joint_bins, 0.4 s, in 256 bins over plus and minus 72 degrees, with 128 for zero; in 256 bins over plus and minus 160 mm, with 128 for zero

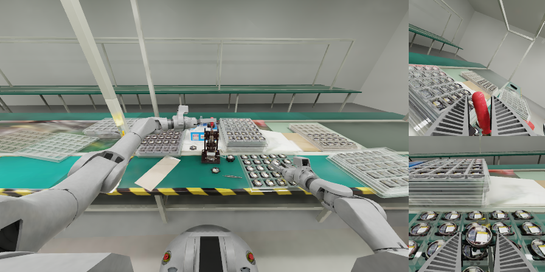R joints -91 -29 19 -114 31 -33 6, 448 -423 65, 91 2 -41, 1 -100 -1, 53. L joints 21 22 24 -58 -45 36 -54, 582 -25 298, 38 -92 -8, -80 -37 47, 35. Base. Camera -121 25 597, 86 0 -50, 0 -100 0

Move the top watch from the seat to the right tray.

136 112 138 164 129 142 156 90 128 128 128 128 128 128 128 75 128 128 128
